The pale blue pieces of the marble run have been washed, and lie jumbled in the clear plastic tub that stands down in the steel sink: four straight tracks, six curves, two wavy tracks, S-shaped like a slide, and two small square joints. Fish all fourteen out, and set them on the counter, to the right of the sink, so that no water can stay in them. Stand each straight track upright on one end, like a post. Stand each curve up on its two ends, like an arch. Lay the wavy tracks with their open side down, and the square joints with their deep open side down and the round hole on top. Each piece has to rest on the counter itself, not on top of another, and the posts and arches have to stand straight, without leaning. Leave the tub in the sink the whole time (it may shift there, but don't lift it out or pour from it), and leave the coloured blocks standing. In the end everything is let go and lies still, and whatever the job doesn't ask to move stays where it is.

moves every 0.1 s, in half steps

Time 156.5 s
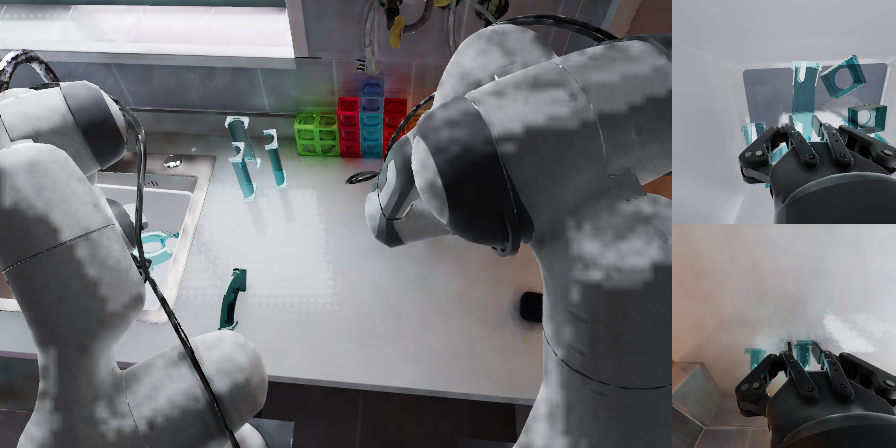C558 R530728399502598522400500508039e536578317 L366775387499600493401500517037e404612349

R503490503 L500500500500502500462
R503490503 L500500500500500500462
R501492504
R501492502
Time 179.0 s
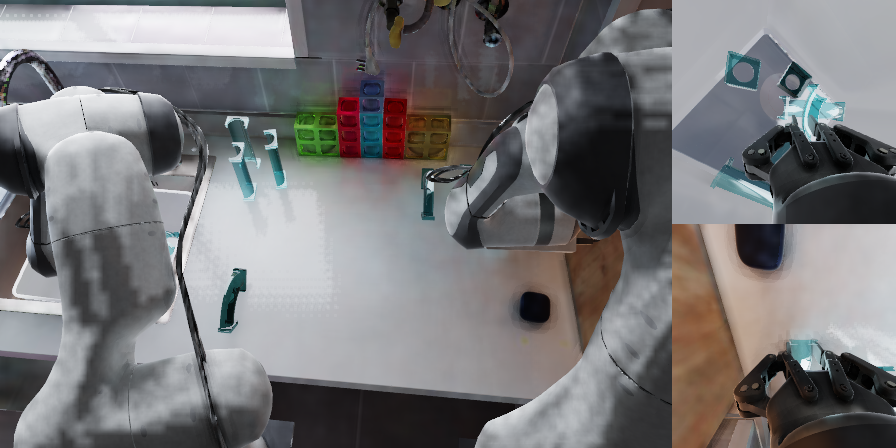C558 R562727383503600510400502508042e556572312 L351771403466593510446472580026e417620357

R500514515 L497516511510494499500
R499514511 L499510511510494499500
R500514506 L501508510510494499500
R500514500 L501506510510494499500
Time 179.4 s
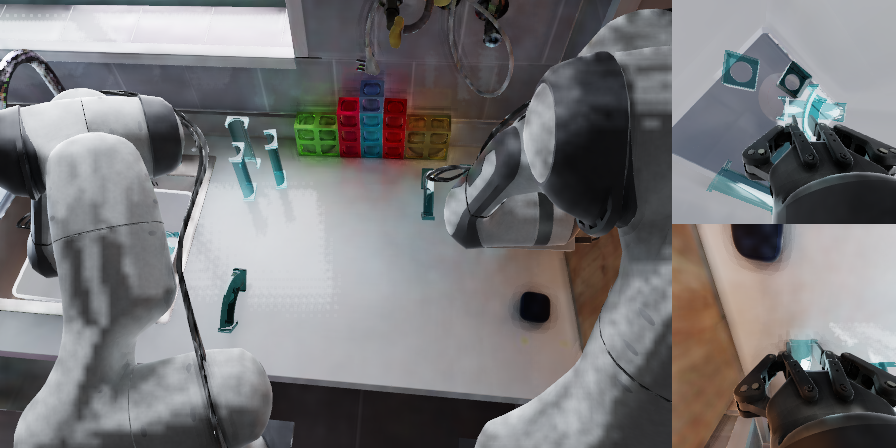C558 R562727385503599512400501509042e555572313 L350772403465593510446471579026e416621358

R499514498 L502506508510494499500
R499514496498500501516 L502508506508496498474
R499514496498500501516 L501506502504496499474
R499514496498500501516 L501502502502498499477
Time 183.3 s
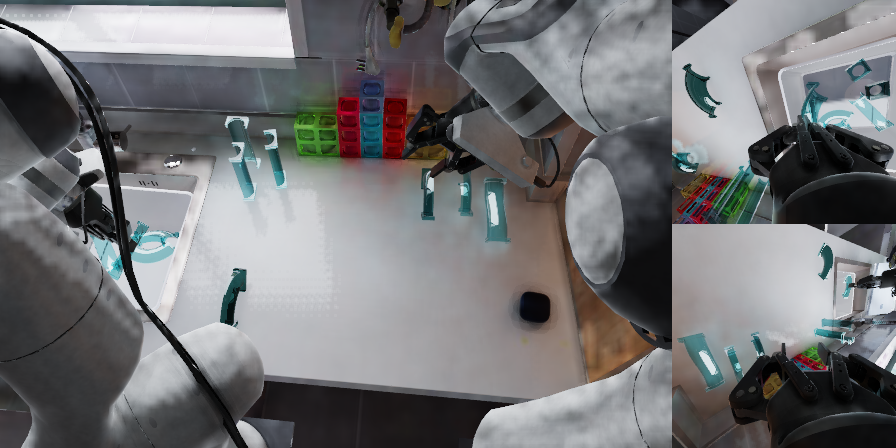C558 R521683394443582505421443521058e555563291 L388722379533594494411533532005e417574318

R503496495494508500500 L560450469492494465494
R505496495494508500500 L558446471492492463494
R505496495494508500500 L565442471491490459494
R505496496496506499500 L579438470488488451494
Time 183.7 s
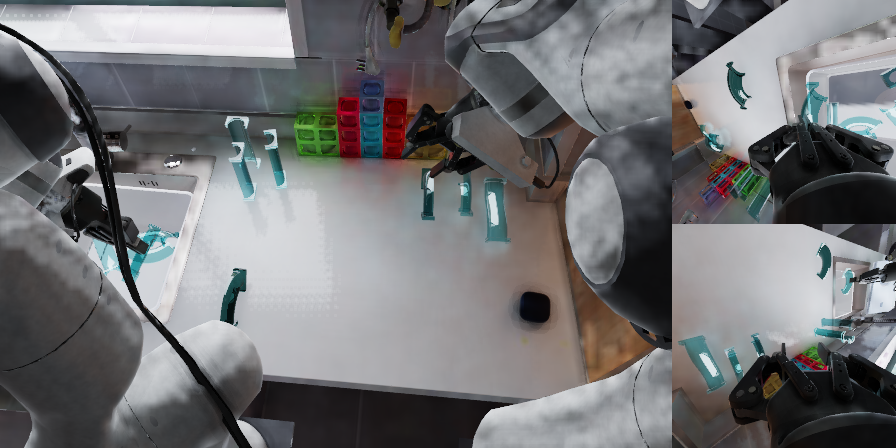C558 R521682394442582505421443524058e555563291 L397715374551586492418551525005e417572316

R505496496 L585436468488486449494
R505498496 L587442469487486447494
R503500495 L588446473488486449494
R503502495 L581456477487488454494
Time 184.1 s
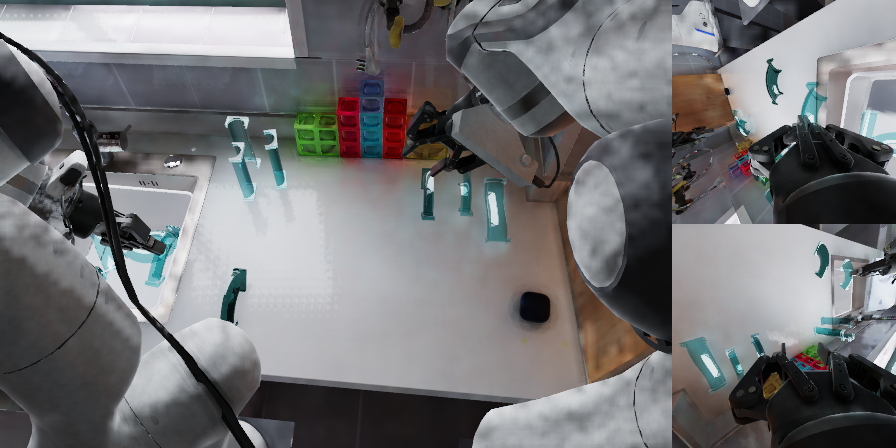C558 R521681394442581506422443526058e555563290 L409708370571570492431571515005e415572314

R503504495 L576466481486490458494
R503504495 L554480485489494470494
R503504495 L546488487489494474494
R503504495 L542490488489494476494
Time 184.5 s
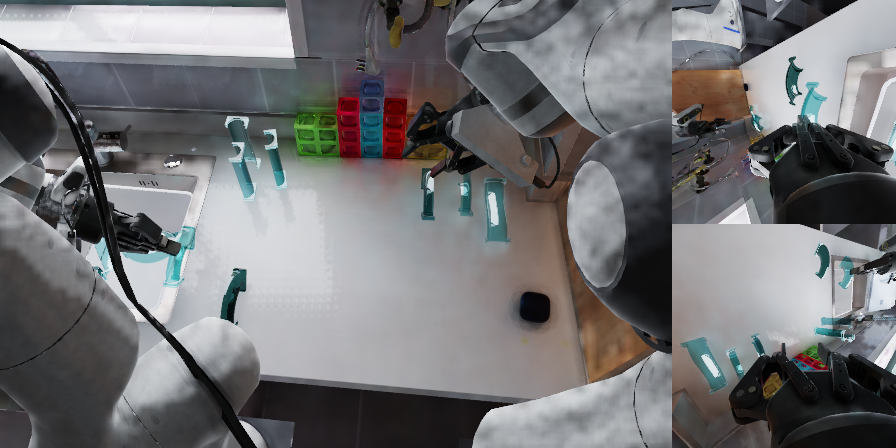C558 R521682393442582505422443526058e555563290 L417705368580559492442581510005e414573315

R503502497 L533490491490496480494
L528496490491496482494
L527500492491496484494
L519504495494496487494
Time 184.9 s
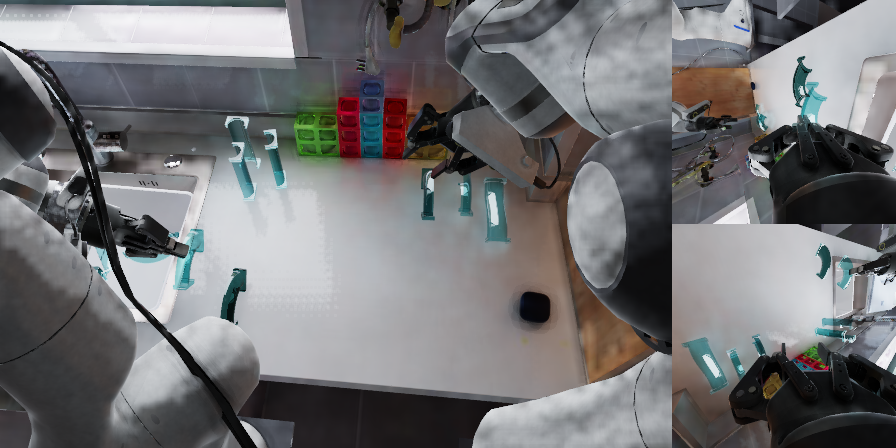C558 R522682393443582505421444525058e555563290 L420706367584553492447585507005e412575317

L515508496495498491494
L510504497496498493494
L508506498496500495494
L506510498
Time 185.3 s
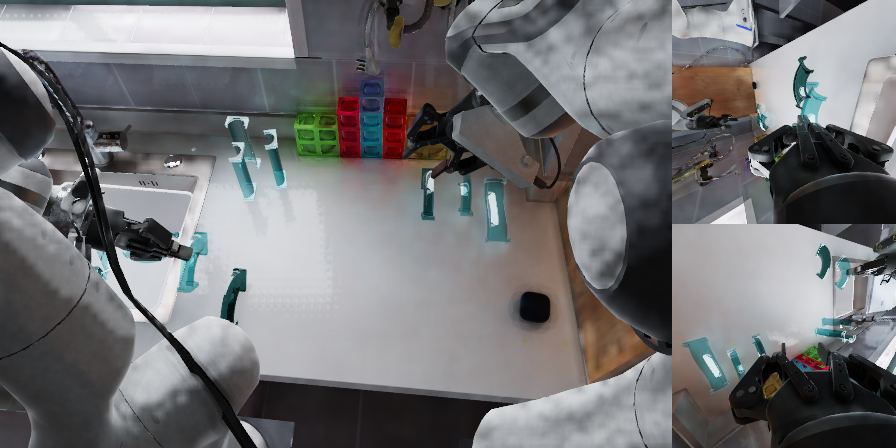C558 R522682393443582505421444525058e555563290 L421707367585552492449586505005e411576318

L504514499
L502518501
L501514502
L499512504
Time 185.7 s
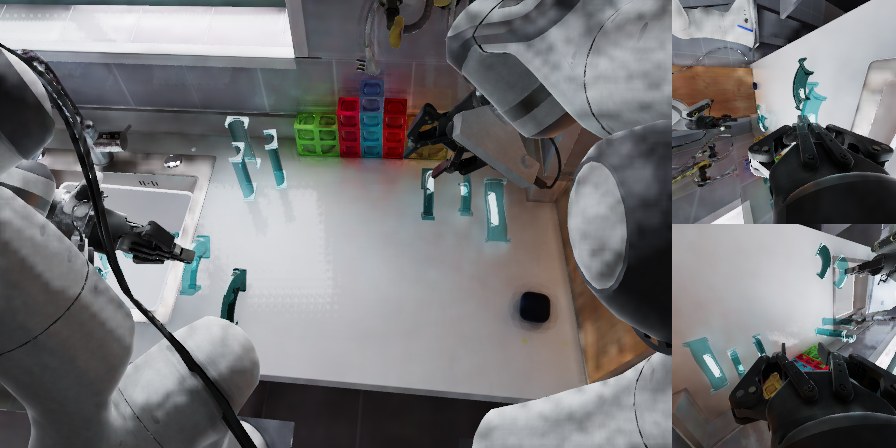C558 R522682393443582505421444525058e555563290 L422709366586551491450586504005e410577319

L498508507
L498506507
L498504507
L497504505
L497504505
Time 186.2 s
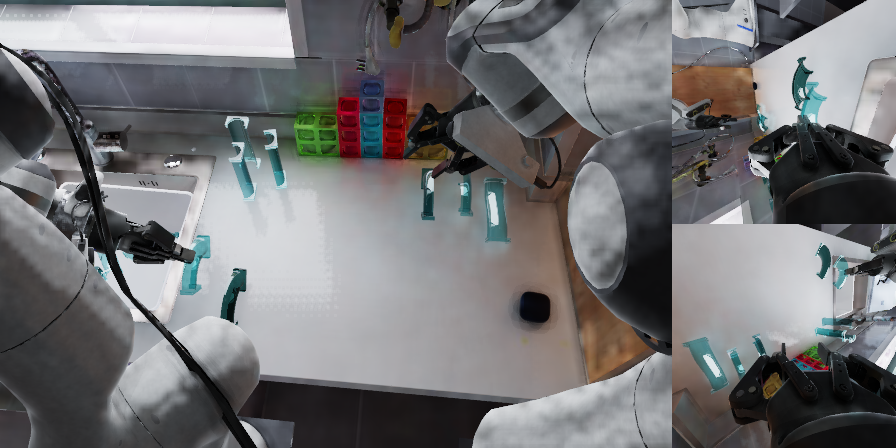C558 R522682393443582505421444525058e555563290 L422709366586550491450586504005e410577319

L499504502
hold
hold
hold
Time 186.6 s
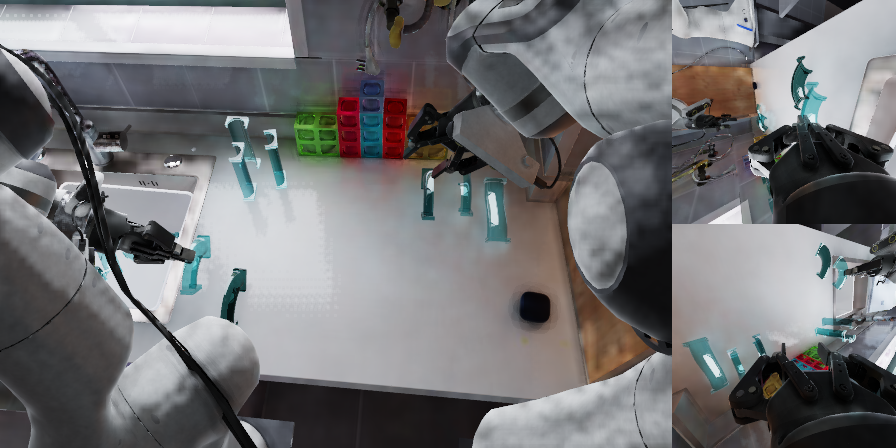C558 R522682393443582505421444525058e555563290 L422709367586550491450586504005e409577320

hold
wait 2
L500508500502500501494
L502518499503500503494
L502522499504500507494
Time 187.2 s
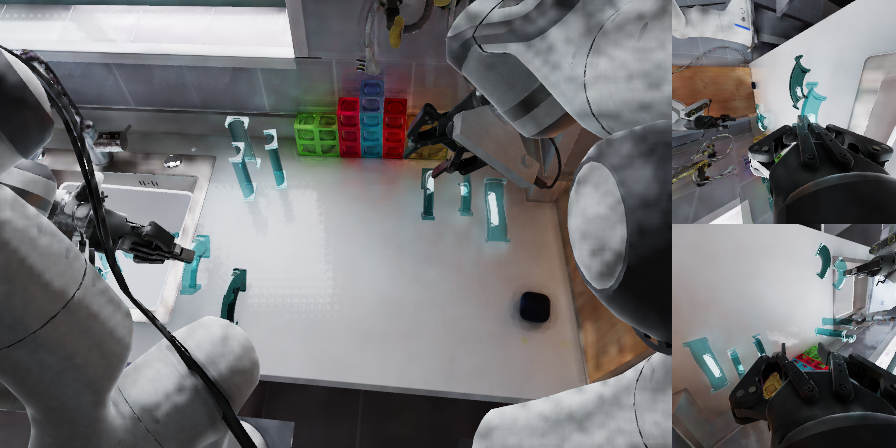C558 R522682393443582505421444525058e555563290 L421711367586551492449586506005e409578320

L506526498505500509494
L507524496504500507494
L509520493
L508518492
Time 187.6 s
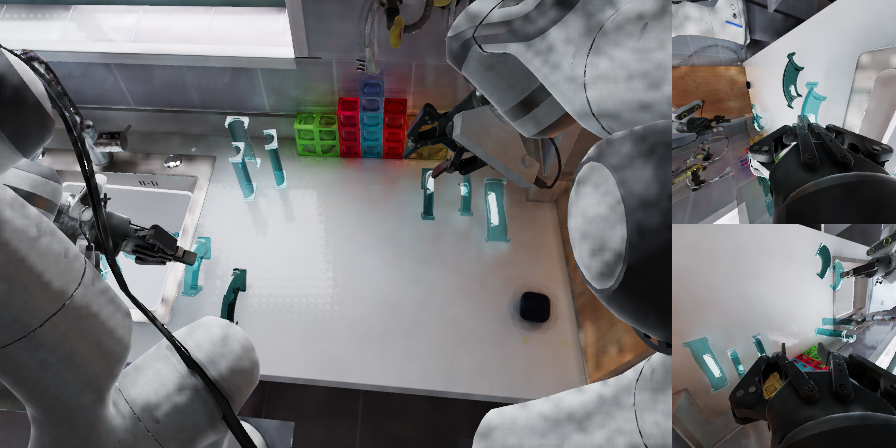C558 R522682393443582505421444525058e555563290 L421714368584554493446584507005e409578321

L508518492
L508520492
L509520493
L509514493
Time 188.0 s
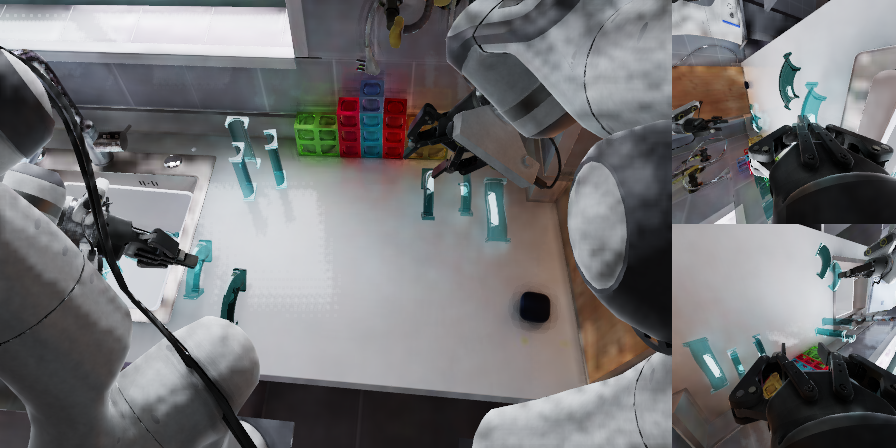C558 R522682393443582505421444525058e555563290 L421716367584554494446584507005e408579321

L507510494
L505504496
L505504496
L505504495
L505504495
L505504495498500501514
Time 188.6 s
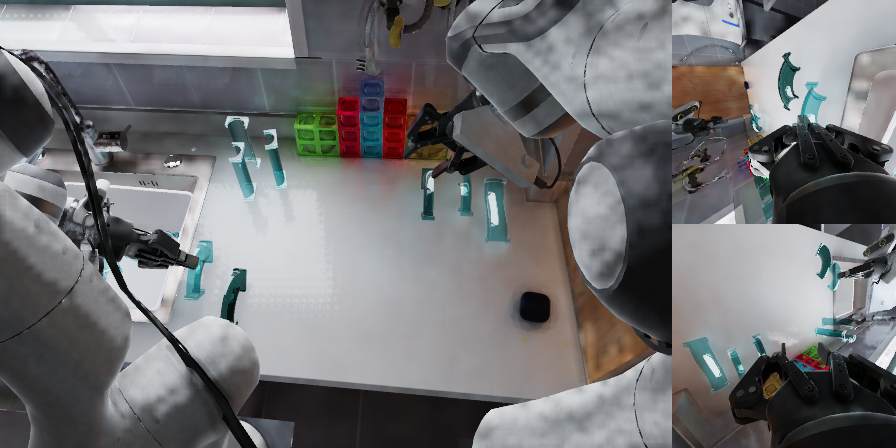C558 R522682393443582505421444525058e555563290 L421716367584554494446584508005e408579322

L505504495498500501510
L505504495498500501510
L503502497
hold
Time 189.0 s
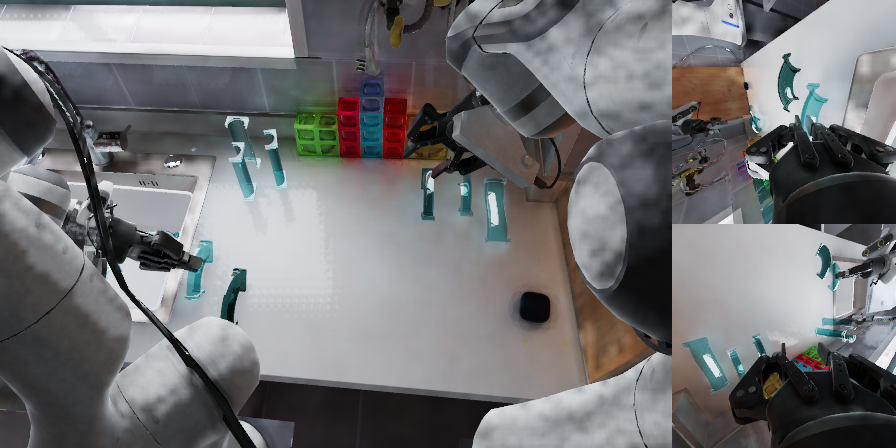C558 R522682393443582505421444525058e555563290 L422717367584554493446584507015e408579322

hold
L496498501
L498496501
L498496501
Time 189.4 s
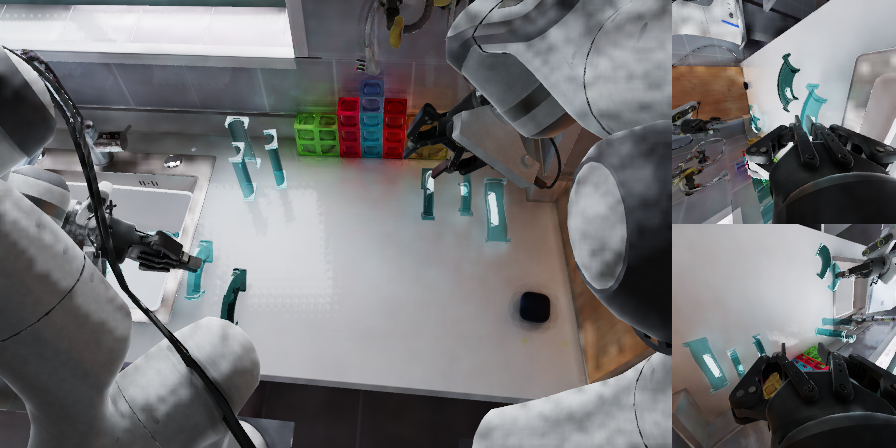C558 R522682393443582505421444525058e555563290 L422717367584554493446584507015e408579322

hold
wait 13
L477484500
L453468503
L429468512498498509500
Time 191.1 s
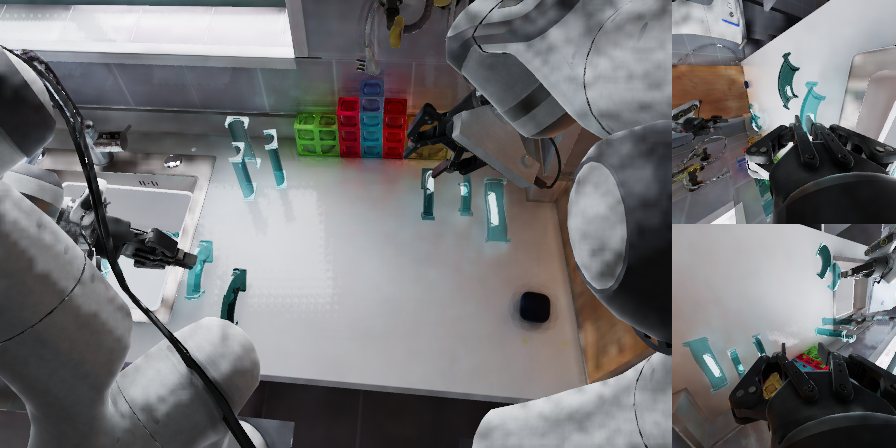C558 R522682393443582505421444525058e555563290 L419715368584555495446584507015e408579321

L414476518497496518500
L414500528494494531540
L420522535492492540540
L424542540493488548539
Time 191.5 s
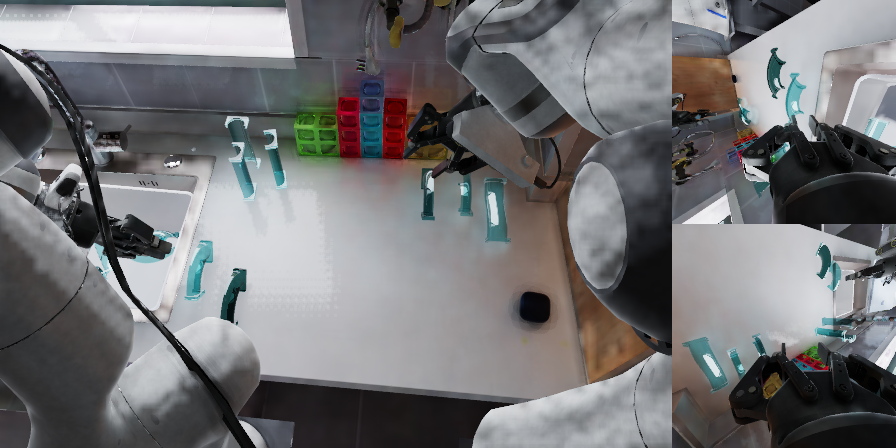C558 R522682393443582505421444525058e555563290 L406714373575566498435575504032e409577320

L429554543492488552530
L432556540492486554521
L435554535493484556512
L437550526495484555500
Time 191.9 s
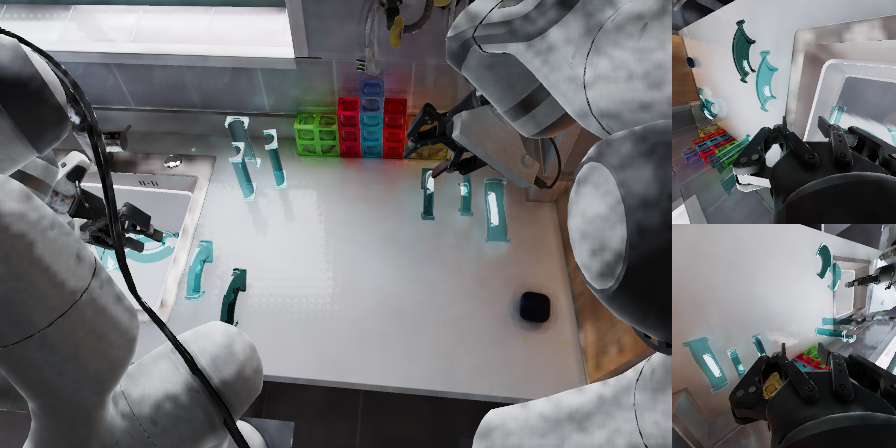C558 R522682393443582505421444525058e555563290 L396722381556583502417556496058e413577322

L437544520495484557500
L438540515497482557500
L439538513497482555500
L436540516500482552500
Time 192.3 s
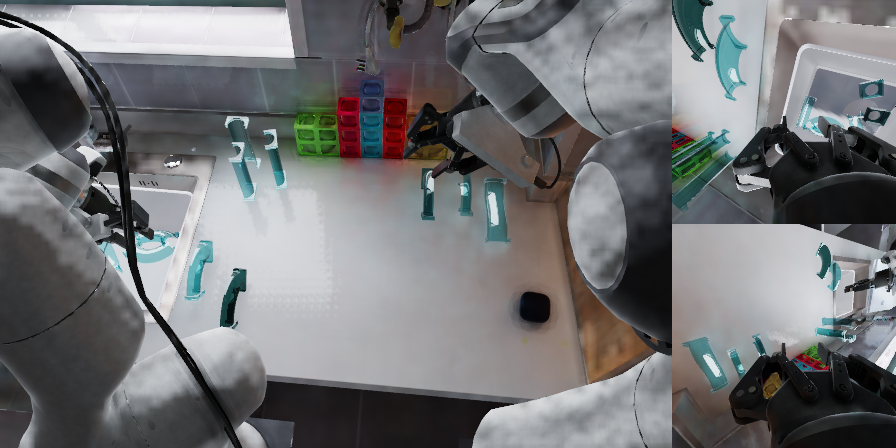C558 R522682393443582505421444525058e555563290 L386727387531595506406531488058e417577324

L431544519501480549500
L428552526502480545500
L425562529501480539500
L427570535501482535500
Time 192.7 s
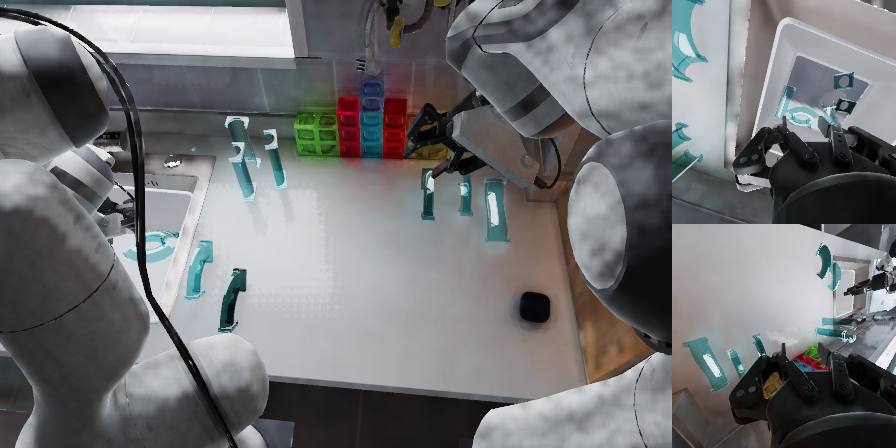C558 R522682393443582505421444525058e555563290 L377731391509599511403511478058e419579328

L424574540503482532500
L422576547504482530500
L421578551506482528500
L421580553507482525500
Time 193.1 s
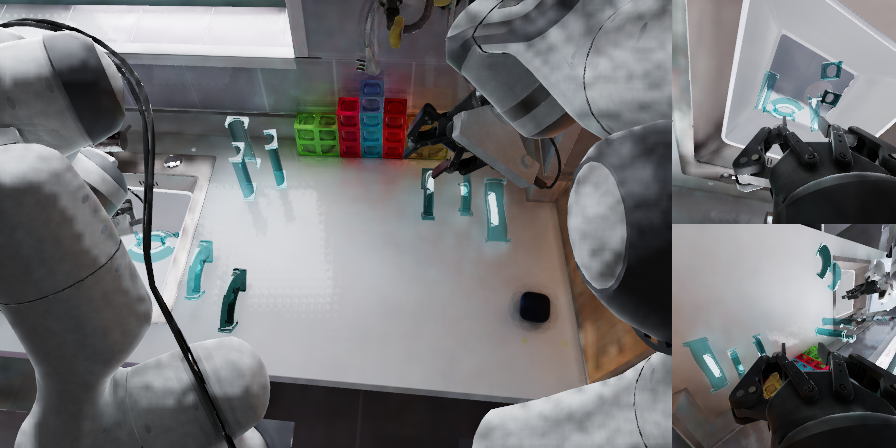C558 R522682393443582505421444525058e555563290 L367738397494599514405498469058e417586336

L422580555509482524500
L424580555508482523500
L426580554510482522500
L433576550509484518500
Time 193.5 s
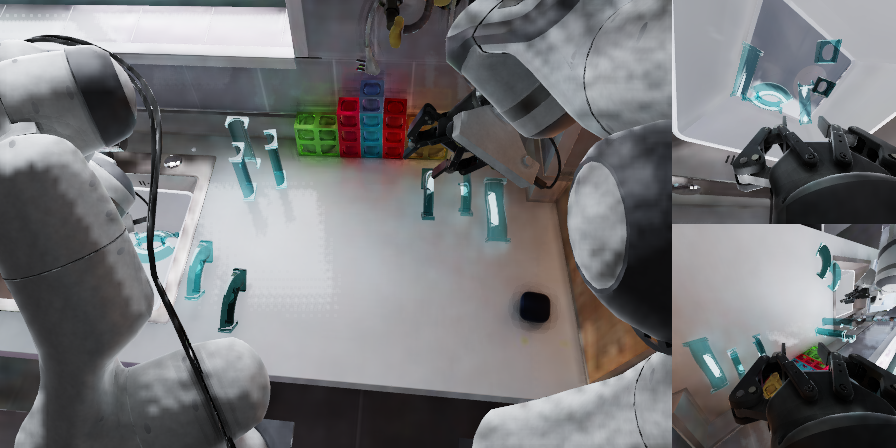C558 R522682393443582505421444525058e555563290 L356745404482597518408490461058e415596344

L440572546509486516500
L449564539508488514500
L455558533506490513500
L461550525505490511500
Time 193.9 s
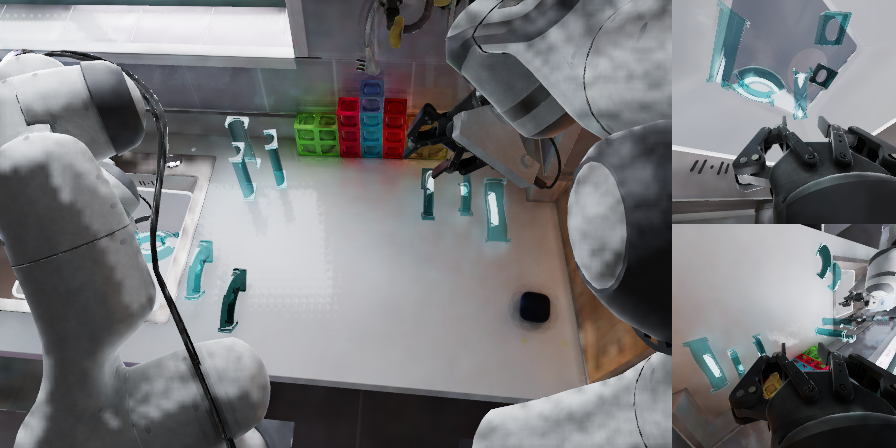C558 R522682393443582505421444525058e555563290 L350751410475595520411486456058e413604349

L469546521505492509500
L473542516504492507500
L479540512504494507500
L483536507502494506500
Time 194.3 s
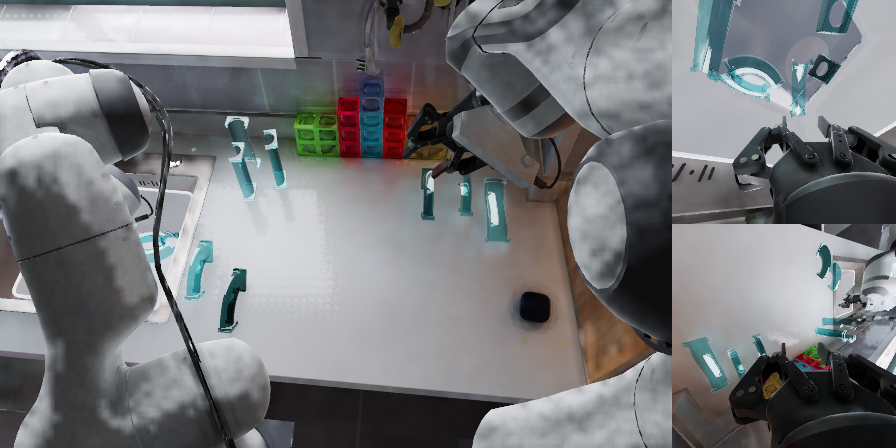C558 R522682393443582505421444525058e555563290 L346753413472594521413485454058e412609351

L485534506502496506500
L485534504502494506500
L485534506504494505500
L483536507504494505500
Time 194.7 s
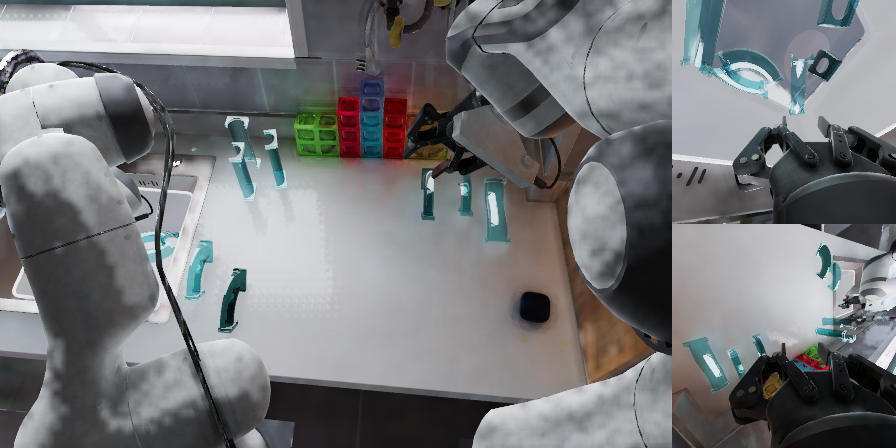C558 R522682393443582505421444525058e555563290 L344754414471593522413484453058e412611352

L488534503501496504500
L492532500
L493530496
L496528495
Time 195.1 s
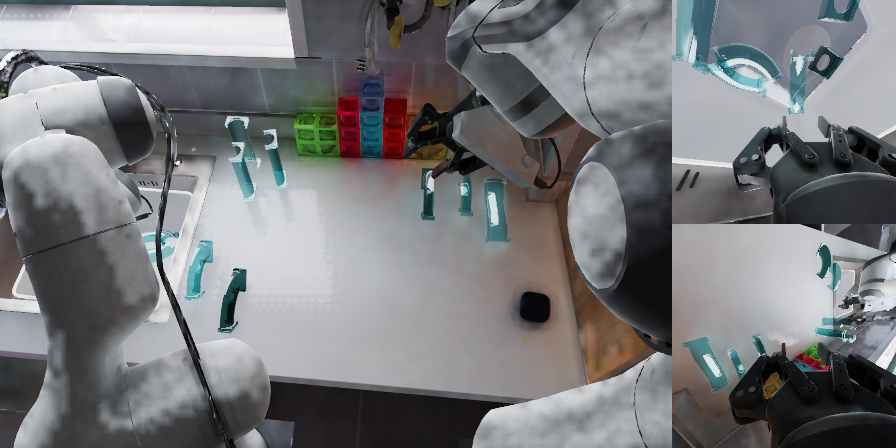C558 R522682393443582505421444525058e555563290 L343755415470593522414484452058e412613353

L498528494
L498524494
L498518499
L498508501
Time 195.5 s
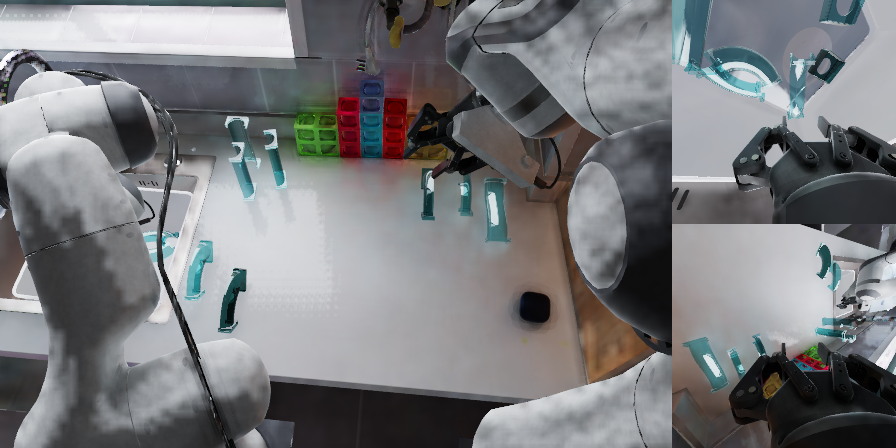C558 R522682393443582505421444525058e555563290 L343759414469593521414483451058e411615354

L501500504
L501496504
L502494501
L504496499
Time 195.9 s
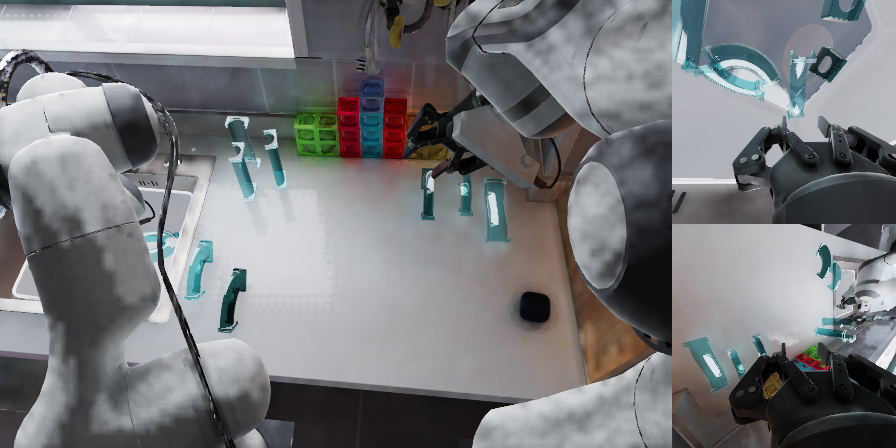C558 R522682393443582505421444525058e555563290 L343759415469592522415483451058e411616354

L503498497
L503498497
L503498497
L503498497
L503498497
L503498497
L506520484495496495500
L508544471489494491500
L511560464484492488500
L508568462483492490500
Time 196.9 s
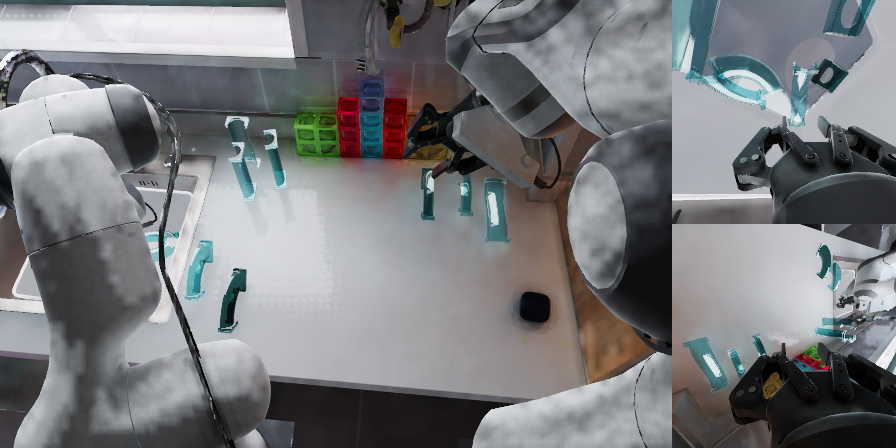C558 R522682393443582505421444525058e555563290 L345763410472594518415484449058e412617355

L498562480488496495500
L491558496493498498500
L487550506
L482546509
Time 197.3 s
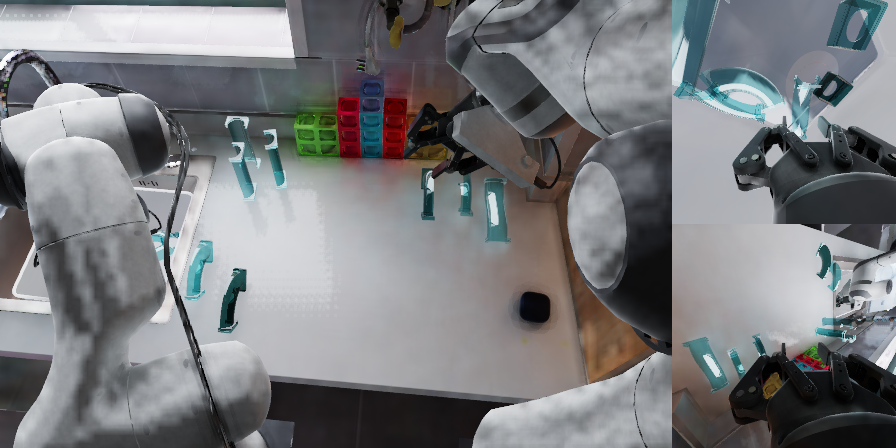C558 R522682393443582505421444525058e555563290 L345770408473595514416484449058e412622356

L482540509
L482536509
L482534509
L484532509
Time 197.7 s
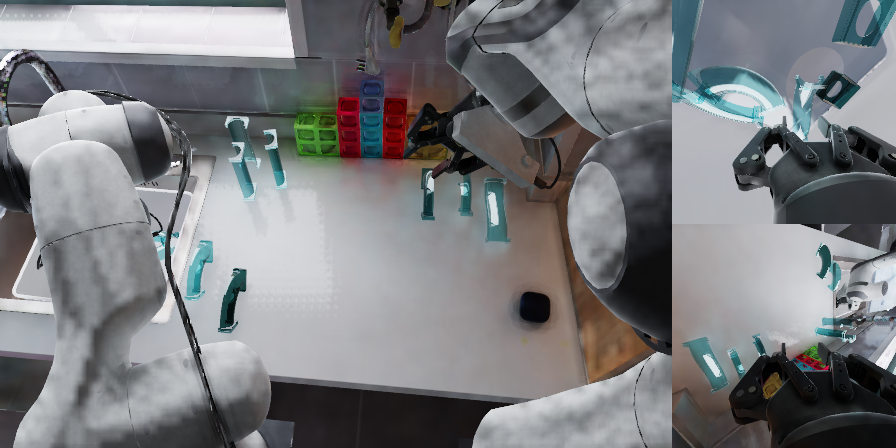C558 R522682393443582505421444525058e555563290 L344774409472595514416483449058e412626357

L483532507
L485532506
L487526506
L489522505
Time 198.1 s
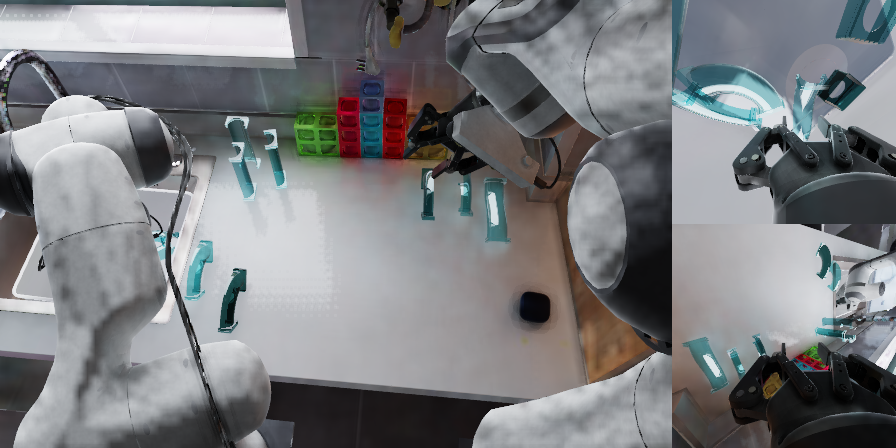C558 R522682393443582505421444525058e555563290 L343776409472595514416483448058e411628357

L491516505
L491514505
L492512502
L492512502
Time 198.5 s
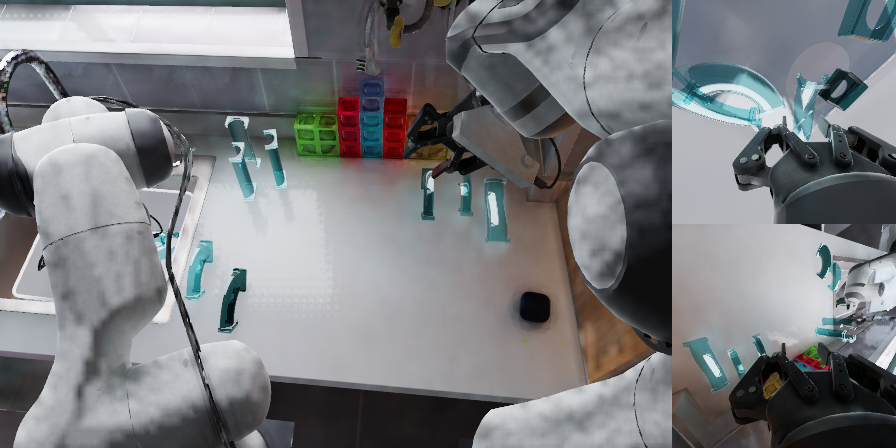C558 R522682393443582505421444525058e555563290 L343777410473595514416483448058e411629357

L492512500497500497460
L494508502498500499460
L496506501498500501460
L498502501498500501460
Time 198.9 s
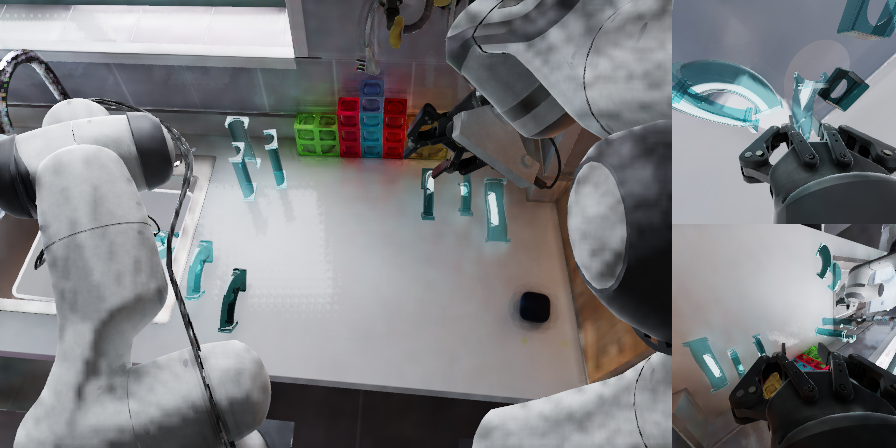C558 R522682393443582505421444525058e555563290 L342778410474596513416484448036e411630358

L502500501500500500463
L502500501500500500463
L502500499500500500463
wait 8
L512484492
L520468484
L542436472500506500490
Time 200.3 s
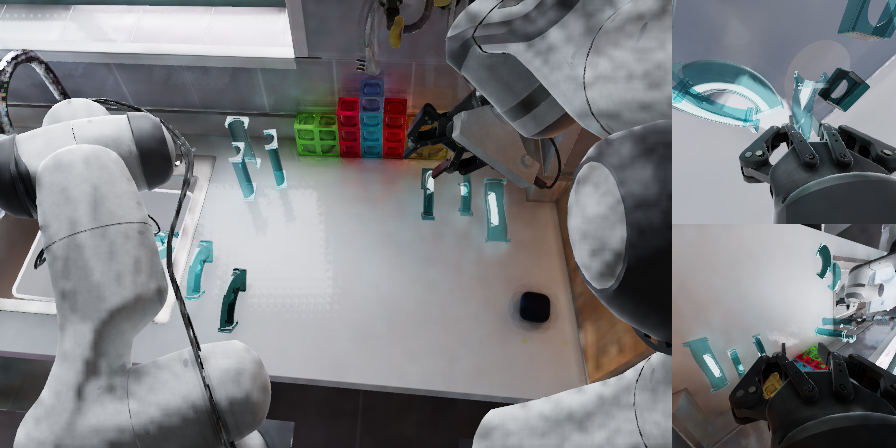C558 R522682393443582505421444525058e555563290 L342777410474596513416484448036e411629357

L561402458502510499490
L581376455505524495490
L592360451508540492490
L571384457506534492490
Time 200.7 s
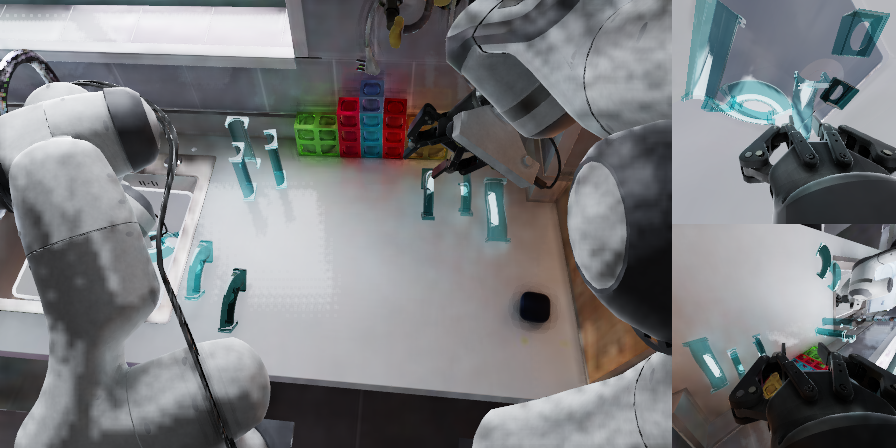C558 R522682393443582505421444525058e555563290 L352767407477596517411487456036e410617353

L566384454508540492490
L567386456510546493490
L578384459513554494490
L579380457515556496490
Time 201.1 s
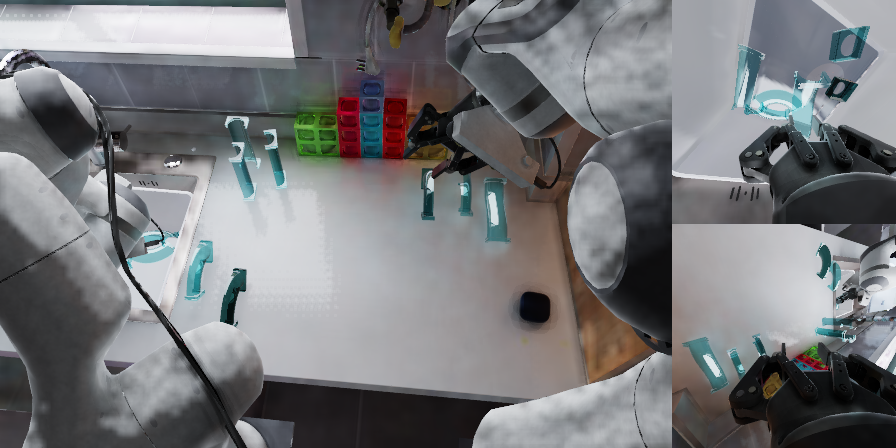C558 R522682393443582505421444525058e555563290 L362756404487596526404494474036e400603340

L576378454514558498490
L576380452513560501490
L576384452509560504490
L575388450507560504490
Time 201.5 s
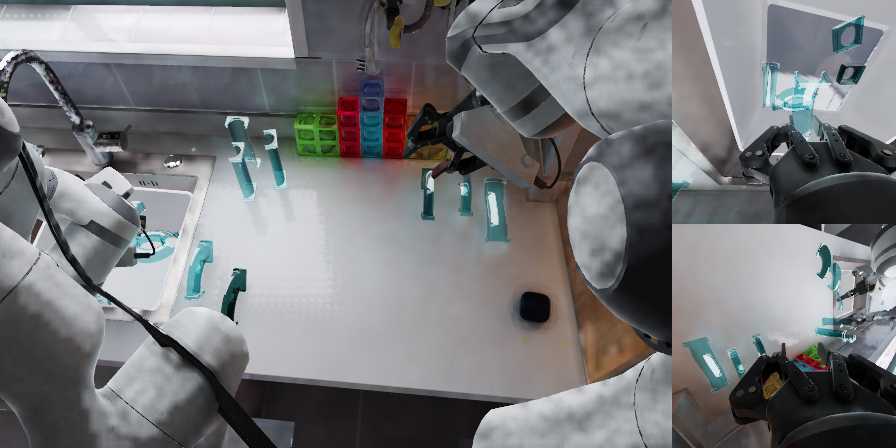C558 R522682393443582505421444525058e555563290 L374742401499594535400498500036e393592324

L577394449503560503490
L574398446501562502490
L569404443497562503490
L564408440495562505490
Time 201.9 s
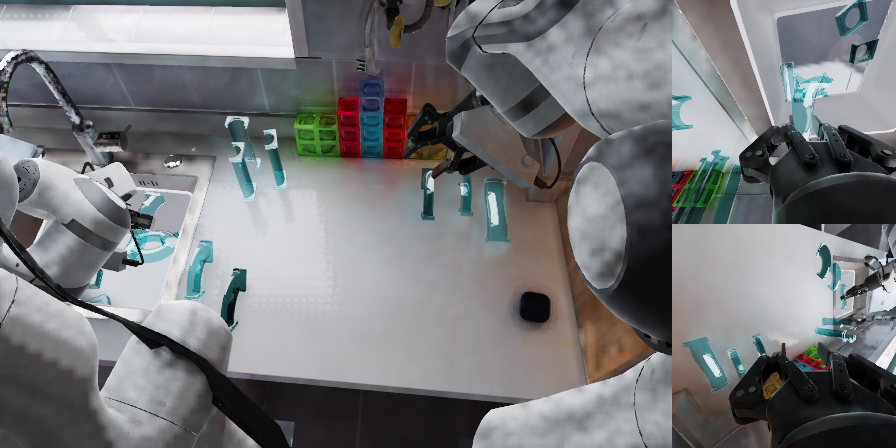C558 R522682393443582505421444525058e555563290 L386730398511593536404501528036e394583311

L562416441493562506490
L562422441491560507490
L565430444492558508490
L567438450494556510490e562448441
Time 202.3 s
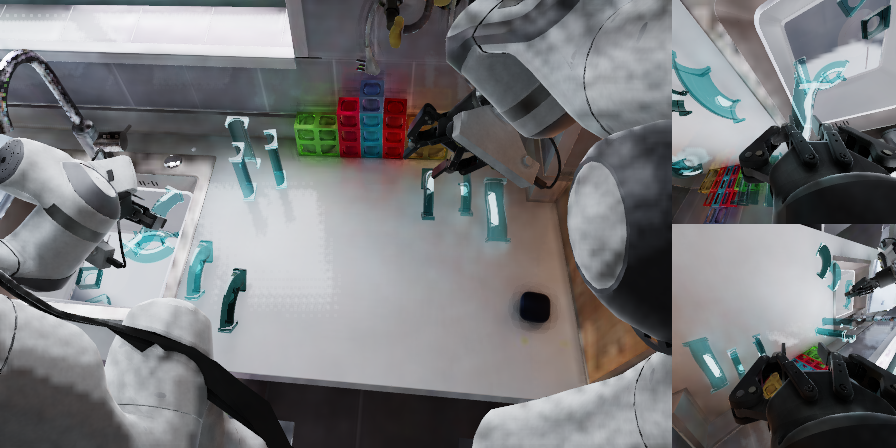C558 R522682393443582505421444525058e555563290 L397720394522593530415503553036e399576301

L571450455497552511490e559456452
L572460461497548513490
L574472469500542515490
L576480476500540516490
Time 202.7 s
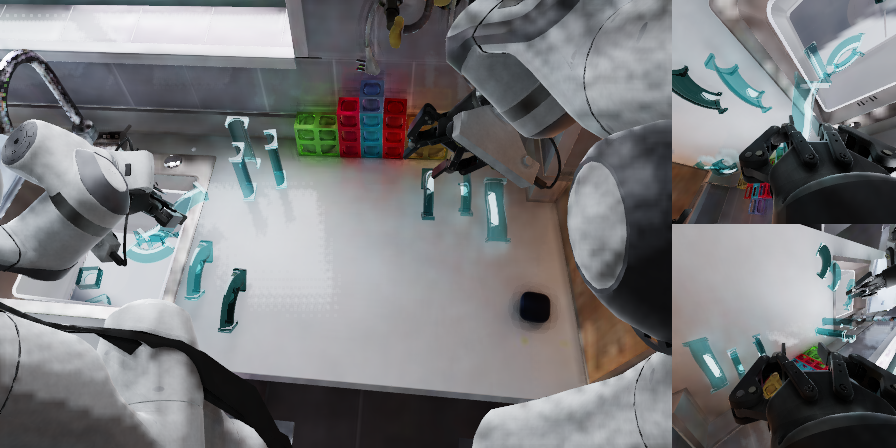C558 R522682393443582505421444525058e555563290 L411713392527592526428501570036e404572296

L576488483501536518490
L571494488502532520490
L569498495502526522490
L565502503505524524490
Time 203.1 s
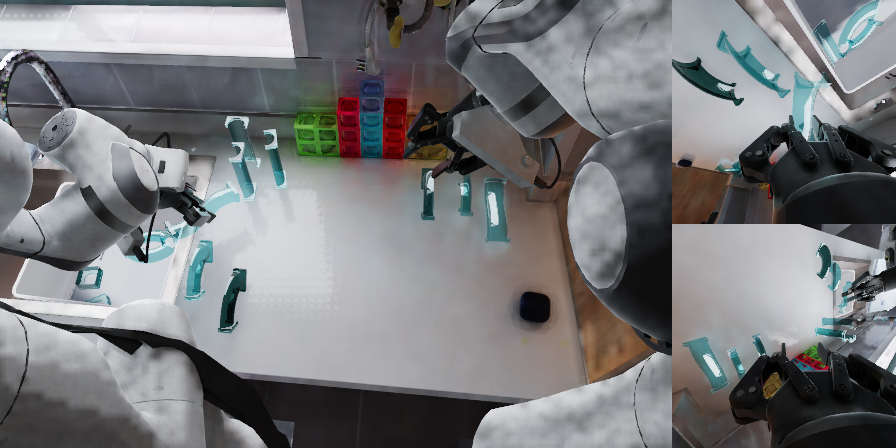C558 R522682393443582505421444525058e555563290 L425711392528593523439499580036e408570297

L567506508507520525490
L568508514507516525490
L566510515507514525490
L561510518507512525490
